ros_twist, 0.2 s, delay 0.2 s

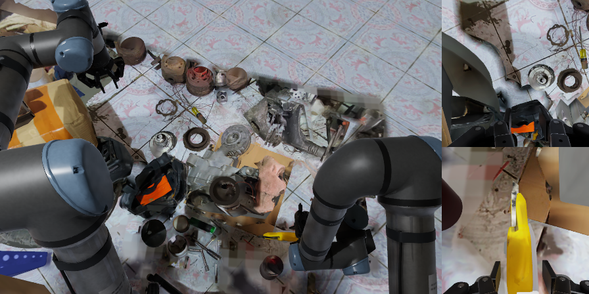R 375 -272 20, 0 42 -91, 100 2 0, 54. L 692 358 427, -1 -1 -100, 48 -88 0, 38. Camera 74 -32 1254, 46 3 -89, 7 -100 0

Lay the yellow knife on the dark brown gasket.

right_twist: {linear: {x: 0.001, y: 0.000, z: -0.002}, angular: {x: 0.00, y: 0.00, z: 0.00}}
right_gripper: {position: 0.014}
left_twist: {linear: {x: 0.000, y: 0.000, z: 0.000}, angular: {x: 0.00, y: 0.00, z: 0.00}}
left_gripper: {position: 0.038}
